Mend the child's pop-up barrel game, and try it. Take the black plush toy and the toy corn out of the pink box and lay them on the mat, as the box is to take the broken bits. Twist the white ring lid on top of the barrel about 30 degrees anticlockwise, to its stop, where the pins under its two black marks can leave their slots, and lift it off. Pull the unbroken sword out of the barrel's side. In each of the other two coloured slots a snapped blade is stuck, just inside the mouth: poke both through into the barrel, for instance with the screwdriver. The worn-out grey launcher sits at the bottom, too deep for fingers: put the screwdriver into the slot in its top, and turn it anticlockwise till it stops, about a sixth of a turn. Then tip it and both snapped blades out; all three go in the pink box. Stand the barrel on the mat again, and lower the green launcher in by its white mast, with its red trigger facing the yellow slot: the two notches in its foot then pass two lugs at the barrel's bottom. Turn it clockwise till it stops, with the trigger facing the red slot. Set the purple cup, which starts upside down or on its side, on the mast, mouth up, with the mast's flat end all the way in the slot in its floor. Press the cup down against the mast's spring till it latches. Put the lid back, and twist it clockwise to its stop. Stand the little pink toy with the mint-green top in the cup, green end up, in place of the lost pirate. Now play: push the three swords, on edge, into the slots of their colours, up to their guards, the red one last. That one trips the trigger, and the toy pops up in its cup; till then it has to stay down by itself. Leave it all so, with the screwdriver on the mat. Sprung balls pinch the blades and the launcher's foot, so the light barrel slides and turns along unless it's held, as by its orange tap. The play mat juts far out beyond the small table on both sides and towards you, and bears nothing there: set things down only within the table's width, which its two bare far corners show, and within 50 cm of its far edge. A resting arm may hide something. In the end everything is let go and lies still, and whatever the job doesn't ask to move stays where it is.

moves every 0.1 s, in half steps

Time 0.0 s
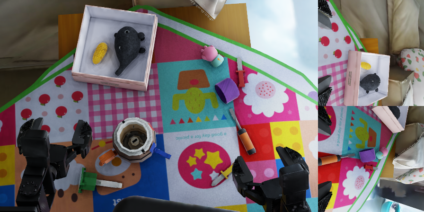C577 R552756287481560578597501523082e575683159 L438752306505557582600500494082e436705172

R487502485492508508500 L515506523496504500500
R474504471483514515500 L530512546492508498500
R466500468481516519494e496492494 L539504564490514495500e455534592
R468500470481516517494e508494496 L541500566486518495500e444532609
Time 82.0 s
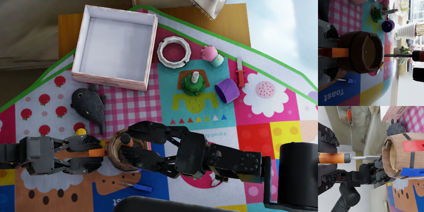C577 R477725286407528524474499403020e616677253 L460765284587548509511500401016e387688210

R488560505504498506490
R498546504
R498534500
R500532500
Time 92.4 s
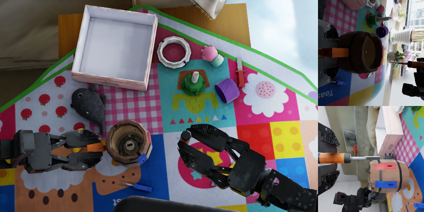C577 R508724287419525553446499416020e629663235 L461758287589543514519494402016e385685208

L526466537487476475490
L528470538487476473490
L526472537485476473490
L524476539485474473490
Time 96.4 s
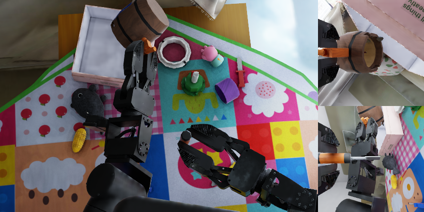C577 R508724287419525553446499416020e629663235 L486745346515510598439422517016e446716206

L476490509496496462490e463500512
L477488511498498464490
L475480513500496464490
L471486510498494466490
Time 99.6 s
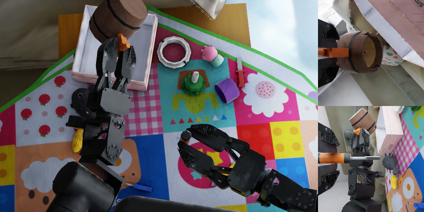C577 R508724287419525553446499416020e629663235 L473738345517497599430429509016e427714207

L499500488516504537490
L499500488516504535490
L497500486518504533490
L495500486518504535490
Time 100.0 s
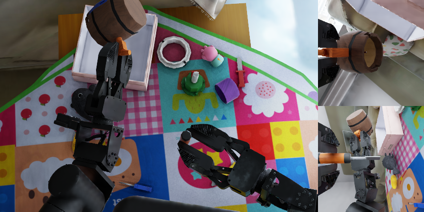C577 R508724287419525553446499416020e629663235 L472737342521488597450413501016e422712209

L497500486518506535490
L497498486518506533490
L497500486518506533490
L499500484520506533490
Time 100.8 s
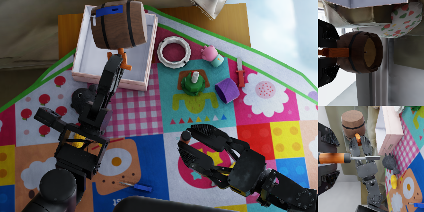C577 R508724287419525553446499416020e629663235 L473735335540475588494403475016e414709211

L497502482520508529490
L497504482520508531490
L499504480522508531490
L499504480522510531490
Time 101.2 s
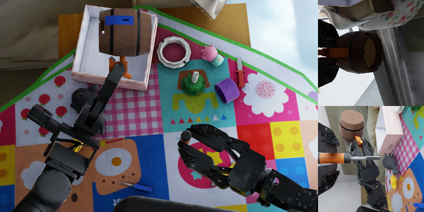C577 R508724287419525553446499416020e629663235 L474736330553471580512409460016e411708213

L499506480520510531490
L497506480520510531490
L497506478522512529490
L497506478522512529490
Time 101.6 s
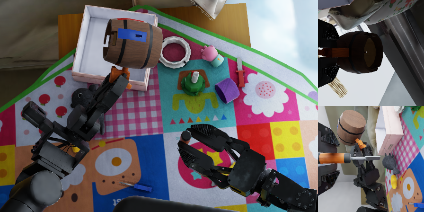C577 R508724287419525553446499416020e629663235 L475737326564472571525419446016e408706215

L497510478520512529490
L497510476520514529490
L495512476520514529490
L495512476520514529490
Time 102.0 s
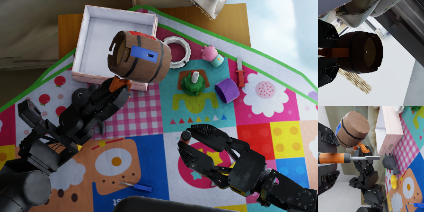C577 R508724287419525553446499416020e629663235 L476739319578478558534437431016e404703217

L495514474520516529490
L495514474520516529490
L493516476520516529490
L491516474518516529490
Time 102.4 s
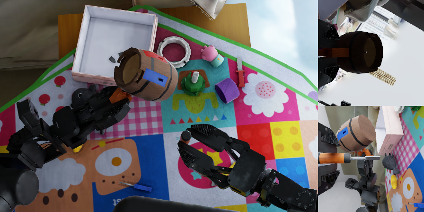C577 R508724287419525553446499416020e629663235 L476743313589489545536455418016e400700219

L489518473518518529490
L489516473518518529490e484486503
L489518473516518529490e484486501
L487518473517518527490
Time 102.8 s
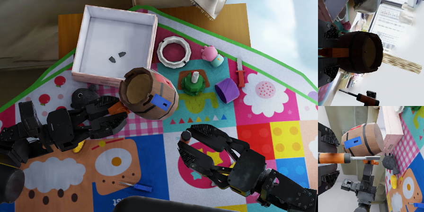C577 R508724287419525553446499416020e629663235 L475748306595505531531472409016e396696220

L486520471515520527490
L485518473515520527490
L483520473514520529490
L482522471512522529490
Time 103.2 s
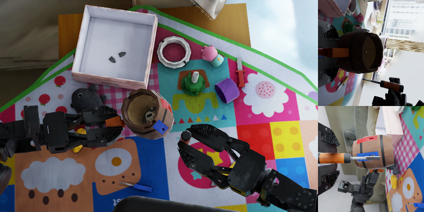C577 R508724287419525553446499416020e629663235 L472753299596523517520487403016e391692221

L480522471512522529490
L480522471512522529490
L481524475509518524490
L485522481507514518490
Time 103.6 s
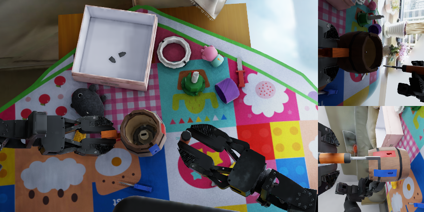C577 R508724287419525553446499416020e629663235 L468759293591541505507497400016e388687222

L489518485505512514490
L493510490503508510490
L496510498504504504490
L498512500
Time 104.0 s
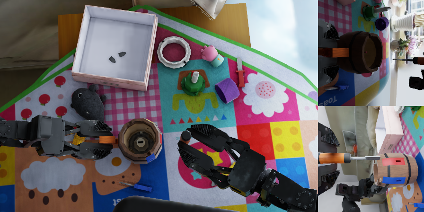C577 R508724287419525553446499416020e629663235 L466762291588547501501499400016e387686223

L500512500
L502510500500502500490
L502512498
L502512500502500500490
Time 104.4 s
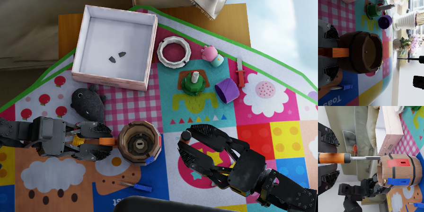C577 R508724287419525553446499416020e629663235 L466765290588548499500499400016e388687224

L502506502
hold
hold
hold
hold
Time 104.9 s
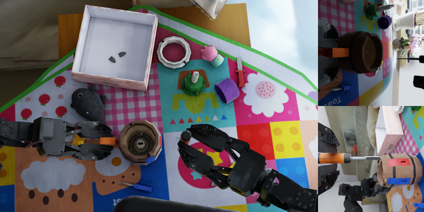C577 R508724287419525553446499416020e629664235 L466765291588548500500500400016e389688224

hold
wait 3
R470500504500504500490
R441500509502506500490
R454492506
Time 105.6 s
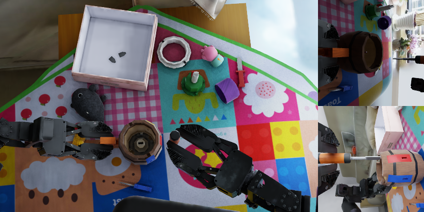C577 R501725288420525554444499417020e626670237 L466765291588548500500500400016e389688224

R455492510502504502490
R441498515502506500490
R423492512502504504490
R455492510
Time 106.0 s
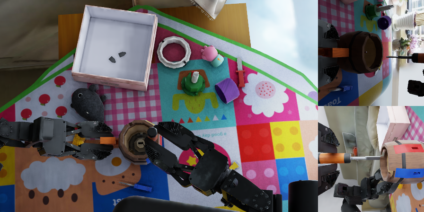C577 R491725289421524557441499419020e620678241 L466765291588548500500500400016e389688224

R459502512502504500490
R449516517502508498490
R461528510
R490544505e481530485
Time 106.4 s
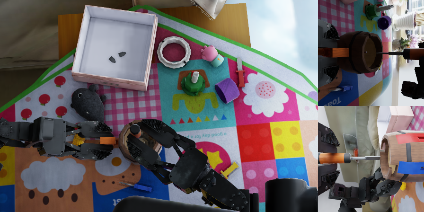C577 R482729292423523560439500421020e613687243 L466765291588548500500500400016e389688224

R504538500e493518482
R502530500
R500526504
R500532502
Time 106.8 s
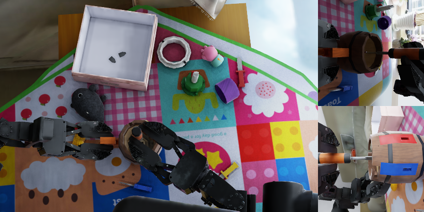C577 R482735292423523560438500421020e611690241 L466765291588548500500500400016e389688224

R500526500
R500520498
R500516498
R500516498
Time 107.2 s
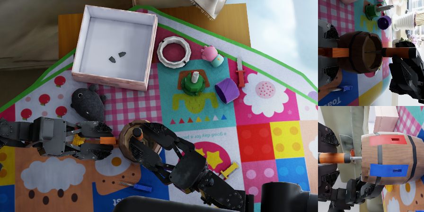C577 R483739292424524560438501421020e610691241 L466765291588548500500500400016e389688224

R500516496
R500516496
R498514498
R498508498
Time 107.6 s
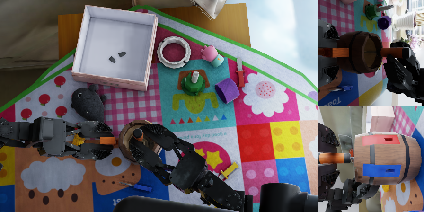C577 R483742292424524560438501421020e609692240 L466765291588548500500500400016e389688224

hold
hold
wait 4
R500506500
R500512500
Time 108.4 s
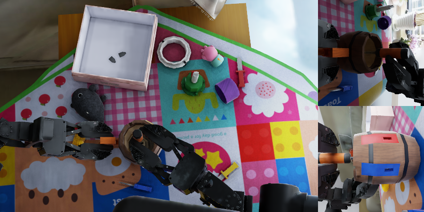C577 R482742292423523560438500421020e609693240 L466765291588548500500500400016e389688224

R500512500
R500510500
R500510502
R502508500
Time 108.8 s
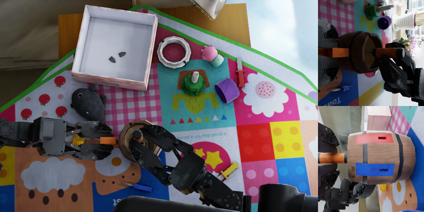C577 R482745292423524560438500421020e608694240 L466765291588548500500500400016e389688224

R502506498
R500508498
R500512500
R500508500
